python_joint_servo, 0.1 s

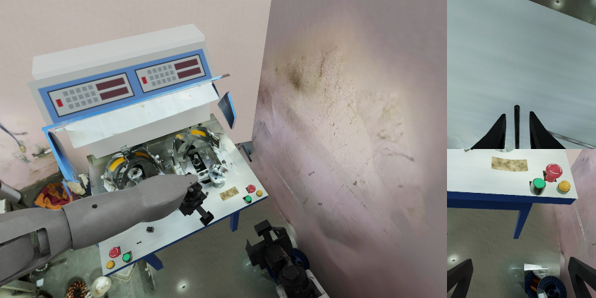R joints 28 -11 21 116 9 -36 0, 388 -61 80, 73 23 -64, 41 -90 14, 89. L joints 49 43 -89 -88 -37 10 63, 520 189 13, 12 10 -99, -70 72 -1, 22. Torso joints -205. Base. Camera 158 60 825, 63 0 -78, 0 -100 0
right.servo_j([0.486, -0.192, 0.365, 2.018, 0.157, -0.630, 0.004])
right.gripper.move(0.089)
left.servo_j([0.855, 0.754, -1.545, -1.531, -0.648, 0.166, 1.105])
left.gripper.move(0.022)
torso.move(-0.205)
base.move(0.000, 0.000, 0.000)

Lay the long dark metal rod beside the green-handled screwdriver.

left.servo_j([0.853, 0.755, -1.546, -1.531, -0.649, 0.164, 1.102])
left.gripper.move(0.020)
